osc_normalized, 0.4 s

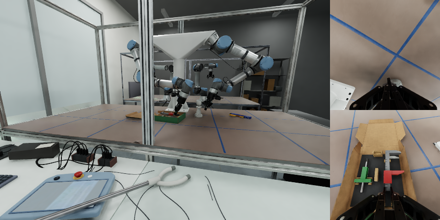R 423 47 52, -7 -38 -92, -98 20 0, 16. L 207 323 65, 19 -33 -92, 87 48 0, 0. Camera 1688 256 341, -95 -23 -20, -24 97 0

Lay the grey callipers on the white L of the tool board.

[-0.004, -0.002, -0.024, 0.000, 0.000, 0.000, 1.00, 0.000, 0.000, 0.000, 0.000, 0.000, 0.000, 1.00]
